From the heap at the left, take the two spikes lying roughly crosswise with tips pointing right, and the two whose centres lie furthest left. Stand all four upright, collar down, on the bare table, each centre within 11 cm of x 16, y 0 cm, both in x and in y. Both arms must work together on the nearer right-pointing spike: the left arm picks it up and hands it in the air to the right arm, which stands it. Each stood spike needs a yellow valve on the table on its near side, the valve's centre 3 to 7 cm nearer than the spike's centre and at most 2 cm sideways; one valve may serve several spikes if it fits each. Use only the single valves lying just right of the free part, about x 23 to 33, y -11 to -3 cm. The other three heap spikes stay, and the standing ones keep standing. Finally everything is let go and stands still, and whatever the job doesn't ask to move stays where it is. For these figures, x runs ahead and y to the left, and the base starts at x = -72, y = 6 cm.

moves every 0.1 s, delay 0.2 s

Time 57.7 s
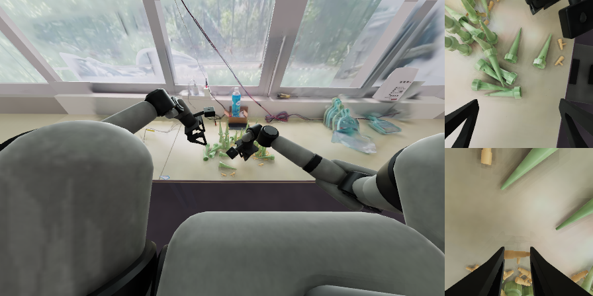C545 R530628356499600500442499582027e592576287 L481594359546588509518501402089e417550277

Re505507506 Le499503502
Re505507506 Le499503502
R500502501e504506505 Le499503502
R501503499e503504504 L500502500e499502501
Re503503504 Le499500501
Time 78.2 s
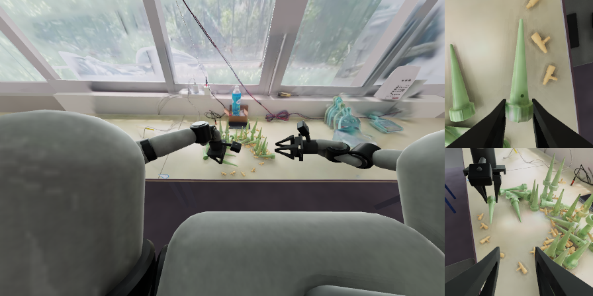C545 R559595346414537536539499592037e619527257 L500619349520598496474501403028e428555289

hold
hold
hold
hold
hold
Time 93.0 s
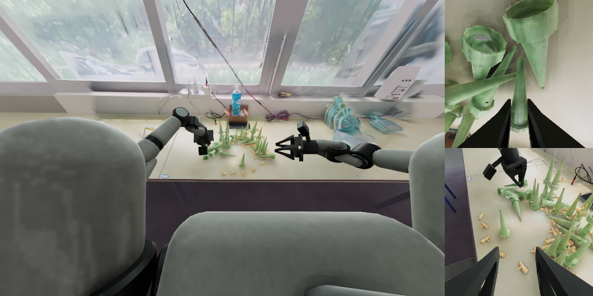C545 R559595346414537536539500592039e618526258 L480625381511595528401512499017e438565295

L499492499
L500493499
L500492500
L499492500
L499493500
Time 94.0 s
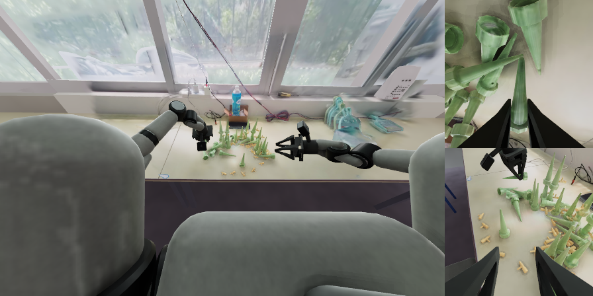C545 R559595346414537536539500592039e618526258 L479619381510596528401511499017e435561295

L503495497496495495500
L506489495492490490500
L506489493490487489500
L505494491490487490500
L508498488490488489500
L509499488490488489500
L511500487490488489500
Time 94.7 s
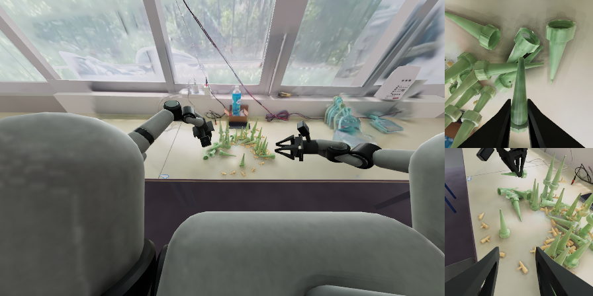C545 R559595346414537536539500592039e618526258 L484613377525595516407529476017e433559294

L512502486489488489500
L511503486489488489500
L510503486489488489500
L511503485489488489500
L512504486490488489500
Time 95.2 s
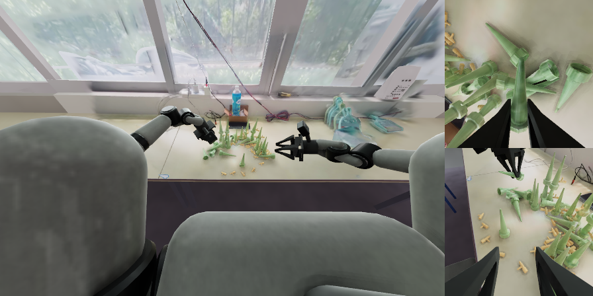C545 R559595346414537536539500592039e618526258 L490611371543590507423540450017e429561290

L512504486490488489500
L513504487490488488500
L513503487490488488500
L513503488490487488500
L513504487490487488500
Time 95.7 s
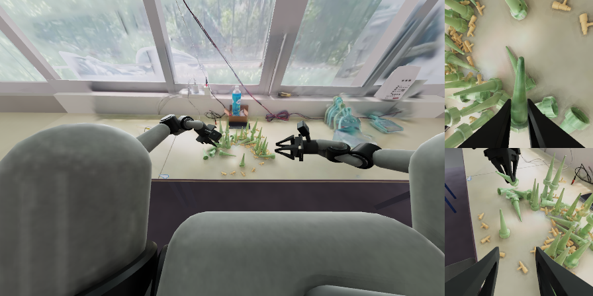C545 R559595346414537536539500592039e618526258 L497611365559581502445542428017e425564285

L512505487490488488500
L512505487490488488500
L513505488490487488500
L513505488490487488500
L513505488490487488500
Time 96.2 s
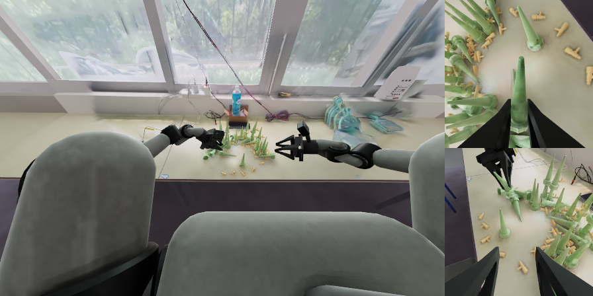C545 R559595346414537536539500592039e618526258 L503612359574567504472536411017e422567279

L513506489490487488500
L512506489490488488500
L512506490490488488500
L512507490490487488500
L512508491490487488500
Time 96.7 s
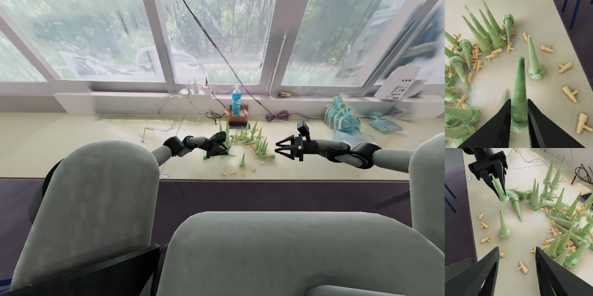C545 R559595346414537536539500592039e618526258 L510613354585551510498522402017e421572272

L511509491490487488500
L510511494490487488500
L511511496490487488500
L506508499494491493500
L503507500498497497500
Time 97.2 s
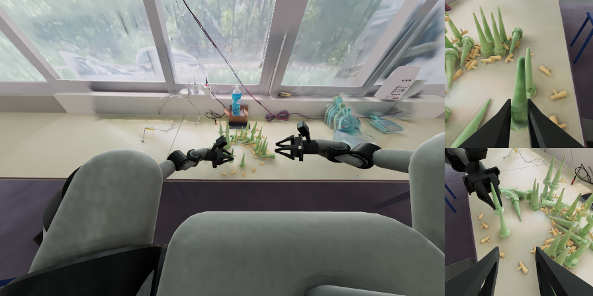C545 R559595346414537536539500592039e618526258 L515618350590537522523502403017e422578267

L500508502
L500509503
L500510501
L501507500
L500507500
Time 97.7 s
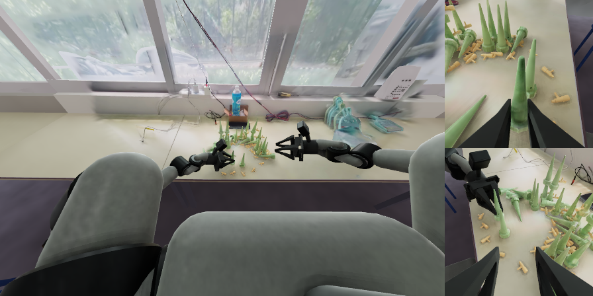C545 R559595346414537536539500592039e618526258 L516621350591535524526499403017e424582265

L501508500
L501509500
L501506499501500500519
L501503499501500500519
L501502499501500500512
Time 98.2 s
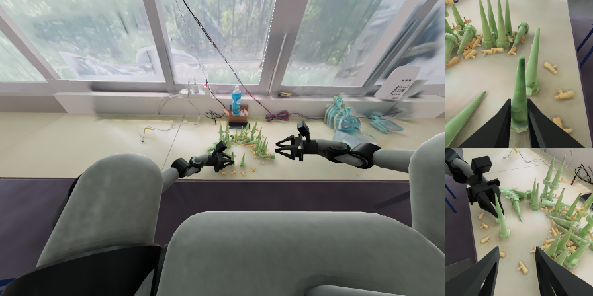C545 R559595346414537536539500592039e618526258 L516624350591535524526499403024e425583265

hold
L501502500
hold
hold
hold
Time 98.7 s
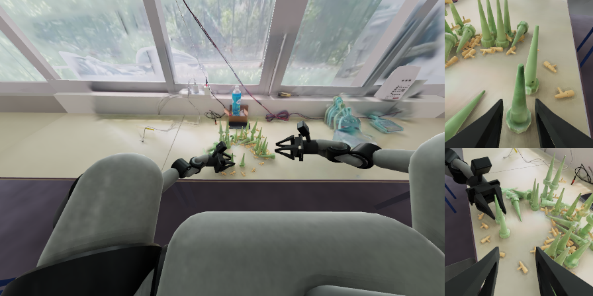C545 R559595346414537536539500592039e618526258 L516624350591535524526500403035e425583264

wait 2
L488495497
L477488494
L476487495503505505500
L483490498507510511500
L488491500509513513500
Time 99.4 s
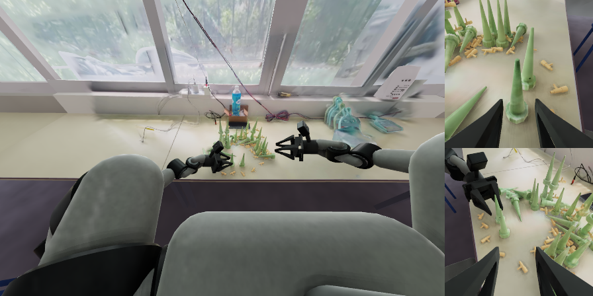C545 R559595346414537536539500592039e618526258 L509622348590537523524501403035e422579264

L489489503509513513500
L487493503509512514500
L487494504509512514500
L487495504508513513500
L487494505508513513500
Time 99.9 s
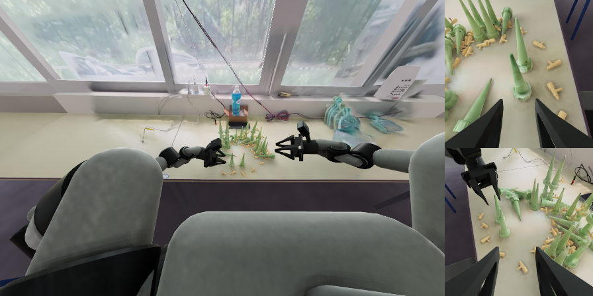C545 R559595346414537536539500592039e618526258 L504618349584554511500519402035e418571268

L485496506509512514511
L486496505509512513511
L485497505508512513506
L485498506508512514500
L486497507509512514500
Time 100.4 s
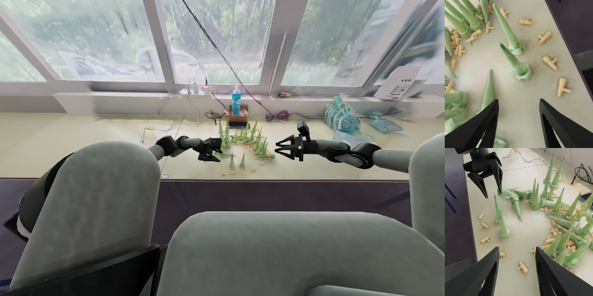C545 R559595346414537536539500592039e618526258 L498617351571571503473531409045e417565272

L487496507509512513500
L488497506509512513500
L487498507508512513500
L487498507508512513500
L487497508509511513500
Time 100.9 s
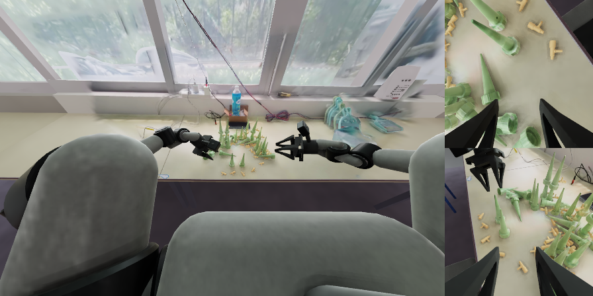C545 R559595346414537536539500592039e618526258 L491617353552585501447534423045e418561276

L488498507509512513500
L487499507508512513500
L487500508508512513500
L487500508509512513500
L488501508509511513500
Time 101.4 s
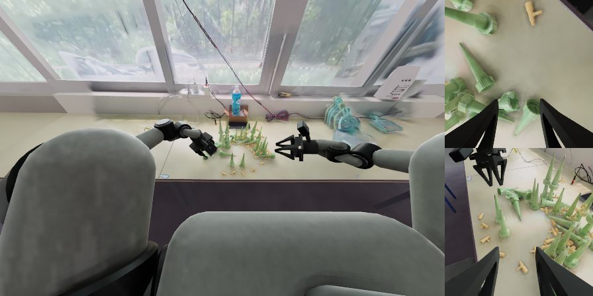C545 R559595346414537536539500592039e618526258 L484617356532594506424530442045e419559279

L488501507508511513500
L493500505504507508500
L494500505504506507500
L493503505506507508500
L494503504506507508500
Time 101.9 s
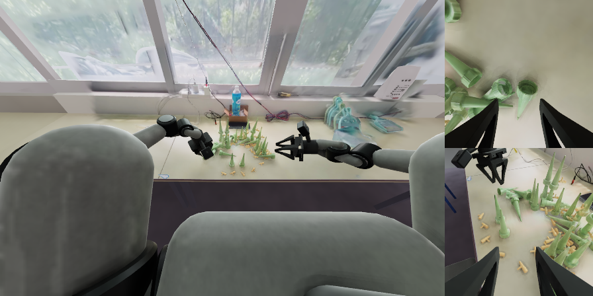C545 R559595346414537536539500592039e618526258 L480619359517598513412521458045e420558281

L497500502503504504500
L501500502503505504500
L500502503505506506500
L500504503506507507500
L501503502504506505500
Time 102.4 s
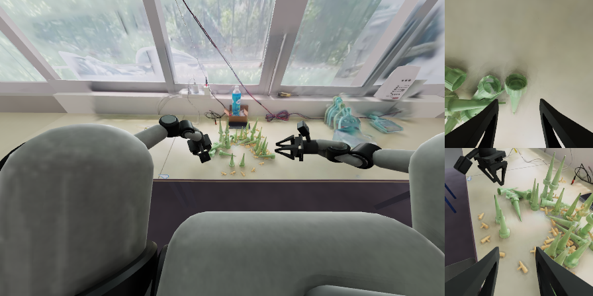C545 R559595346414537536539500592039e618526258 L476621360506598519406512468045e420558281

L503500501502503502500
L503498501
L501498502
L501498502
L501498502
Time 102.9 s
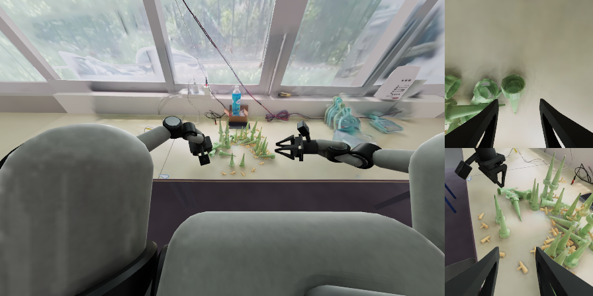C545 R559595346414537536539500592039e618526258 L476622360502598522404508473045e421558282

L501498501
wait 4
L500510502
L501521504500501500500
L501524502
L502523497
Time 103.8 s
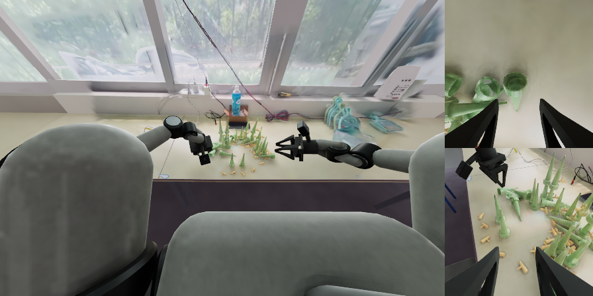C545 R559595346414537536539500592039e618526258 L477624362502597524404508474045e421559282

L502516497
L501512498
L501508497499500499495
L501506497499500499495
L501505498499500499492
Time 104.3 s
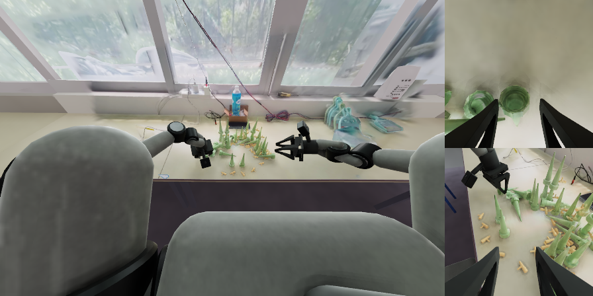C545 R559595346414537536539500592039e618526258 L477630362502597524404509474044e423563282

L500504498499500499492
L500504498499500500492
L500504498499500500492
L500504498499500500492
L500503498499500500492
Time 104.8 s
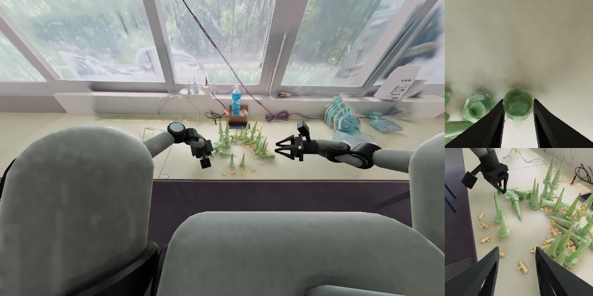C545 R559595346414537536539500592039e618526258 L477630362503597523404509474029e423563282

L500503498499500500495
L500503498500500500495
L499496498500500500506
L499489498
L499474498
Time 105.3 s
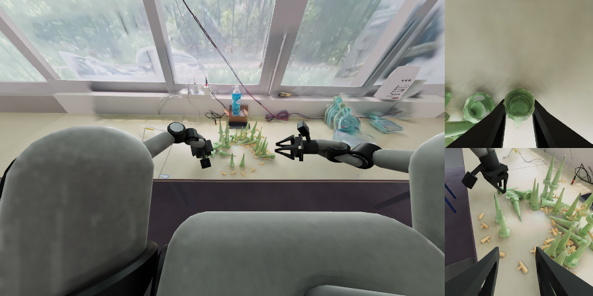C545 R559595346414537536539500592039e618526258 L477630362503597523404509474028e423562282

L497461499
L497469503
L496485506
L498496503
L499497502
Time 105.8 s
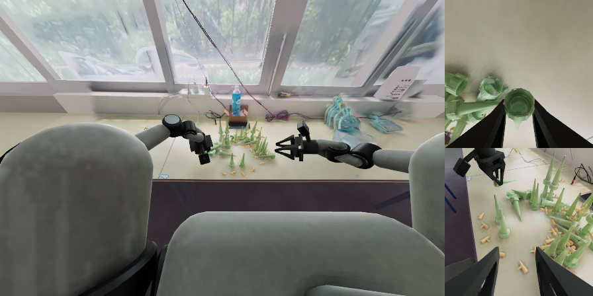C545 R559595346414537536539500592039e618526258 L477620360504597523404510476028e420557282

L499497502
hold
hold
hold
hold
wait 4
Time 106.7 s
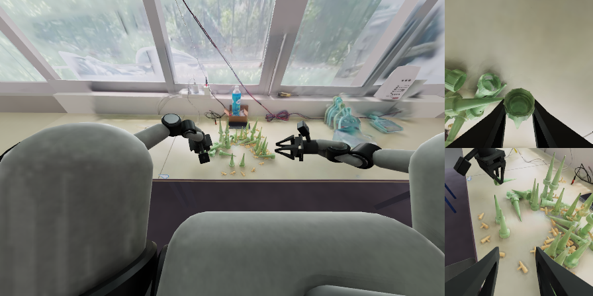C545 R559595346414537536539500592039e618526259 L477620361503597523404509474028e419556280

R487497504492499500500 L503490499506503497500
R474493509484497500500 L506479497512506495500
R463485512482496501495 L508475496515507494500
R460484512482496502495 L508481492515507495500
R462488510482496502500 L513483490515507494500
R463489511482496501500 L514483490514507494500
R464489511481496501500 L515483490514507494500
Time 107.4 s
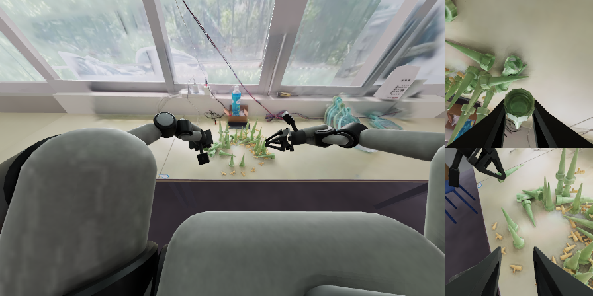C545 R545591350413546519535530589034e615527267 L483606358518587545403524491028e413551273

R462488511481496501500 L516484490515507494500
R461488510482496501500 L517485488515507494500
R461488509482496502500 L517486488514507495500e495480489
R461489509481496502500 L518485488514507495500e499465495
R460490508481496501500 L518481490515507495500
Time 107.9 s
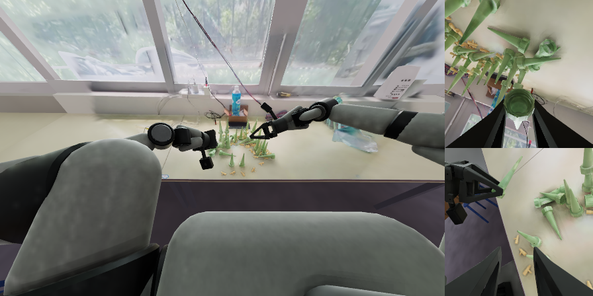C545 R529587356413549498531559575034e607532282 L492597353533570563407536509028e409545266

R472493504489497501500 L510481499512505497500
R474493502491497502500 L503491502505502499500
R478496503488498501500 Le503491502
R477496504488498501500 Le503489503
R481496501494498501500 L499497504
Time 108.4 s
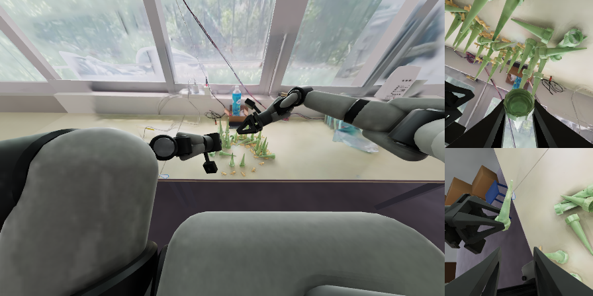C545 R517584359412545484529576558034e595535295 L497593349540561568410539519028e409536264

R486498501495499501500 L501494506503501500500
R489501500494499500500
R489501500494499500500 L501502499
R487499499495498500500 Le504488503
R489499500496499500500 Le505486503
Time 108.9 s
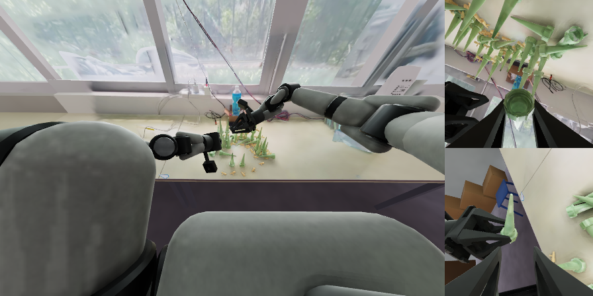C545 R509584359412542477527583550034e586536301 L497592350541560569410538520028e410533265

R491500500496499500500 L499494505
R491501499495499500500 L500497503
R491500500496499500500 L500505497
R493499500 L500505497
R496499500 L500502500e503492502
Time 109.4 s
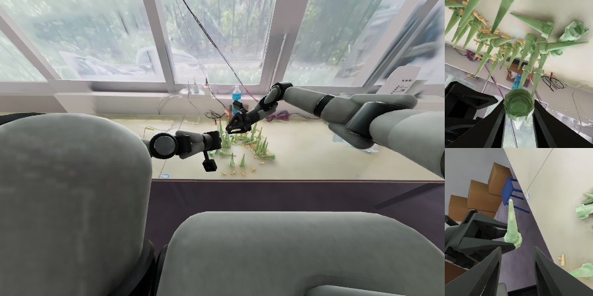C545 R506584359413540473526586544034e581536304 L497592350541560569410538520028e411530266

Le503493502
hold
hold
L500503498
L500503498
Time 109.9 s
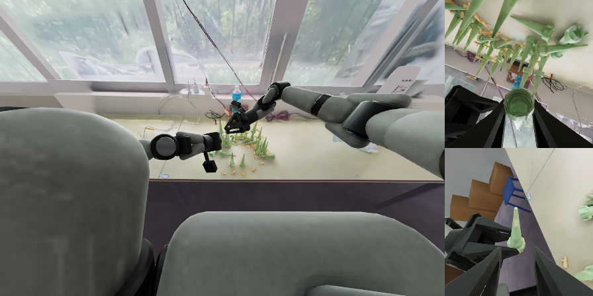C545 R505584359413540472526586544034e580536304 L497591351540559570410537521028e412529266

L499502499
hold
hold
hold
hold
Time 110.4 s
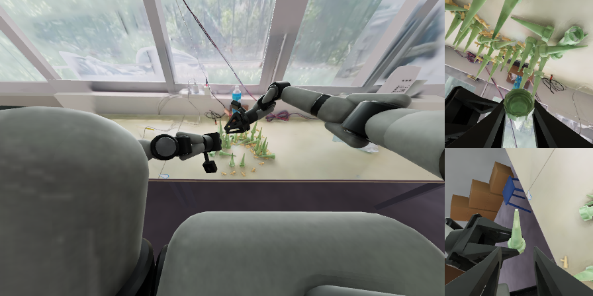C545 R505583359413540472526586544034e580536304 L497592350540559569410538521028e412529266

R493504497
R486506495
R483507494
R485508494
R489507495
R493505497
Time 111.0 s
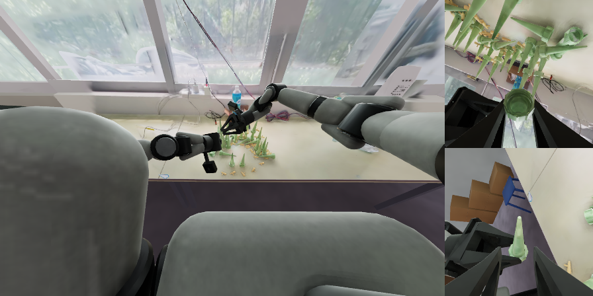C545 R500585358413540472526586543034e579538305 L497592350541560569410538520028e412529266

R494505497
R494506497
R492507496
R491507496
R493506496
